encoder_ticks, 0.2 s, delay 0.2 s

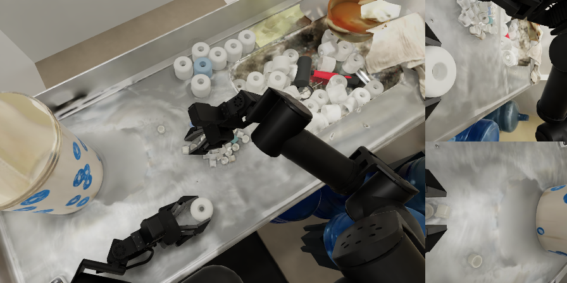R joints -4 -38 14 -119 4 42 70, 401 -153 164, 16 69 -70, 97 -23 0, 34. L joints 6 29 -38 -123 2 22 -48, 240 -80 157, -2 -94 -34, -100 2 0, 56. Camera 170 -73 880, 28 -17 -94, -52 -85 0
1997,1611,2207,688,2090,2528,2849,34,2115,2383,1614,644,2074,2293,1501,56

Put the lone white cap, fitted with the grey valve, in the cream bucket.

2000,1614,2211,698,2092,2517,2844,35,2115,2383,1614,644,2074,2293,1501,40
